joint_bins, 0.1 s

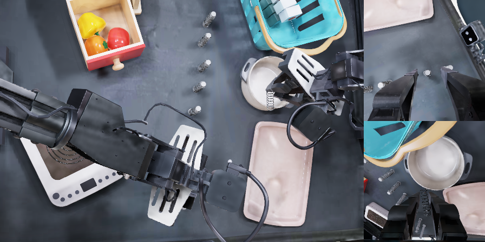R joints -2 -10 40 3 39 -62, 1 -130 100, -2 34 -94, -53 -80 -28, 15. L joints -21 3 29 -1 20 1, -171 44 120, -23 -57 -79, -93 37 0, 31. Camera -120 202 715, 10 -22 -97, -3 -97 22

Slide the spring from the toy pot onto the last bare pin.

129 127 131 132 121 139 0 131 128 131 124 119 132 134
